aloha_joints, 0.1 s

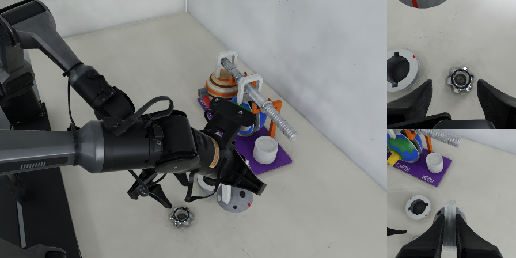R joints -4 76 -52 25 37 -40, 348 -268 212, 60 19 -78, 35 -94 4, 14. L joints -63 123 -85 7 19 -6, 262 -179 74, 31 -52 -80, -87 -49 -2, 60. Camera 126 -558 669, 31 64 -71, 89 -45 -1
[-1.103, 2.155, -1.480, 0.115, 0.328, -0.112, 0.60, -0.068, 1.318, -0.914, 0.440, 0.640, -0.702, 0.14]

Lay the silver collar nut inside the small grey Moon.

[-1.123, 2.182, -1.547, 0.083, 0.423, -0.110, 0.60, -0.068, 1.318, -0.914, 0.440, 0.640, -0.702, 0.00]
